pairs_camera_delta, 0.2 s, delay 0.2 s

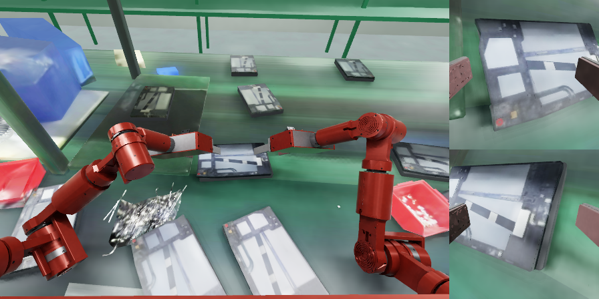R 145 6 686, -49 18 85, 87 4 49, 94. L -66 10 676, 42 13 90, 91 -12 -40, 94. Base. Head 0 45. Camera 569, 0 -71 -71

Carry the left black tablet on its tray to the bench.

R: position x=-6 y=+5 z=+14 rotation rx=+0.2 ry=-0.1 rz=-0.1 | L: position x=+4 y=+7 z=+20 rotation rx=+0.1 ry=+0.2 rz=+0.2 | base forward=+0 left=+0 turn_left=+0.0 | head pan=+0.0 tilt=-0.1
